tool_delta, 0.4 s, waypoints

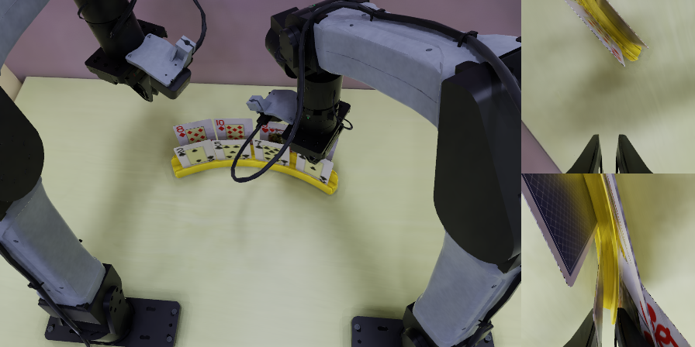R 67 528 309, 4 100 -7, 52 4 86, 13. L -191 438 377, 7 100 -5, -49 -1 -87, 12. Camera 611, -4 89 46, 100 4 0

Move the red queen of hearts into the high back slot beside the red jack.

R487490444496523499509 L500500500500500500501
